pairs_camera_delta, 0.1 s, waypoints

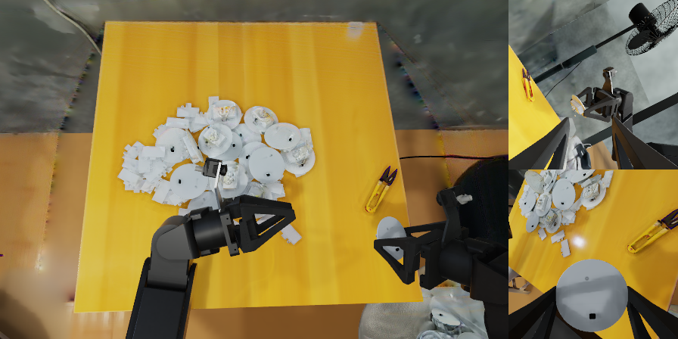R 221 111 668, -60 -16 79, 80 -18 57, 67. L 47 64 631, 97 -23 -3, 0 12 -99, 43. Camera 759, 4 -35 -93

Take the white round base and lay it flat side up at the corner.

R: position x=+7 y=+37 z=+43 rotation rx=-2.5 ry=+22.6 rz=-9.3 grip=-17 | L: position x=+0 y=+0 z=+0 rotation rx=+0.0 ry=-0.3 rz=+0.0 grip=+1
